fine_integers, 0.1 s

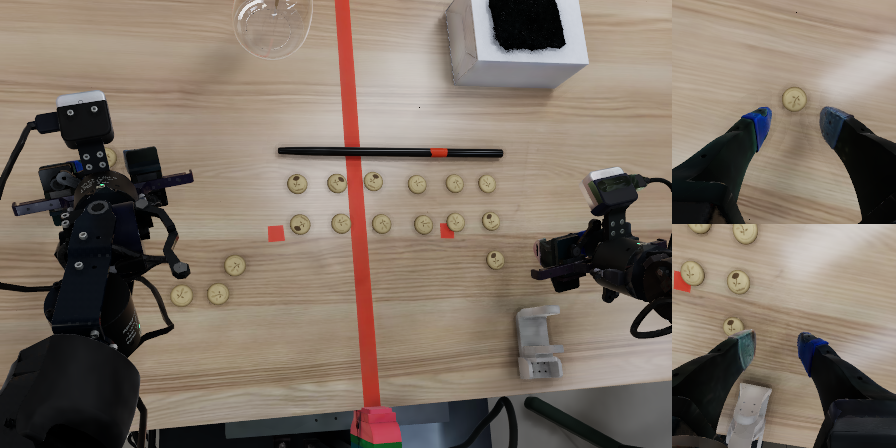R 261 -230 52, 36 6 -93, 18 -98 1, 33. L 366 288 29, 59 12 -80, 20 -98 0, 42. Camera 151 201 701, 20 -24 -95, -6 -97 23
26120,-23044,5165,-30482,-2773,-5835,3350,36620,28819,2900,-29055,-2981,-9724,4177

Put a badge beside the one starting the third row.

26543,-26558,6553,-30762,-647,-6598,3286,36643,28833,2900,-29057,-2947,-9803,4230
